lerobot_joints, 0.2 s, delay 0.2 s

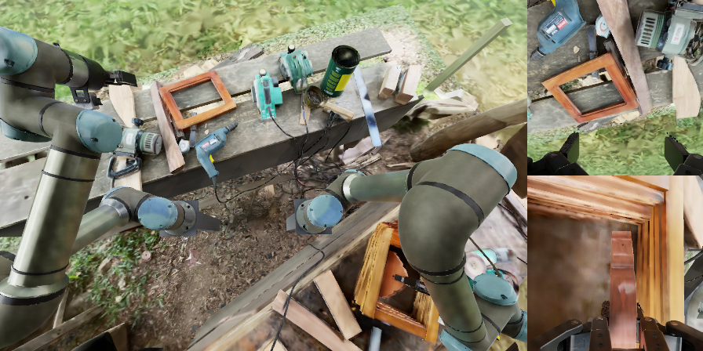R joints -50 -76 108 -91 -104 -111, -249 -601 100, 23 51 -83, 34 76 56, 25. L joints 72 -126 111 -105 -82 -15, 380 360 433, 50 -1 -86, 0 100 -1, 87. Camera -85 -76 989, 28 -1 -96, -1 -100 0
{"right_j1.pos": -50.2, "right_j2.pos": -76.2, "right_j3.pos": 108.5, "right_j4.pos": -91.4, "right_j5.pos": -104.2, "right_j6.pos": -111.4, "right_grip.pos": 28, "left_j1.pos": 71.9, "left_j2.pos": -126.2, "left_j3.pos": 111.1, "left_j4.pos": -104.6, "left_j5.pos": -82.2, "left_j6.pos": -15.3, "left_grip.pos": 100}

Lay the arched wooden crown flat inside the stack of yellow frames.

{"right_j1.pos": -50.3, "right_j2.pos": -76.1, "right_j3.pos": 109.0, "right_j4.pos": -92.0, "right_j5.pos": -104.2, "right_j6.pos": -111.5, "right_grip.pos": 0, "left_j1.pos": 71.9, "left_j2.pos": -126.2, "left_j3.pos": 111.1, "left_j4.pos": -104.6, "left_j5.pos": -82.2, "left_j6.pos": -15.3, "left_grip.pos": 100}
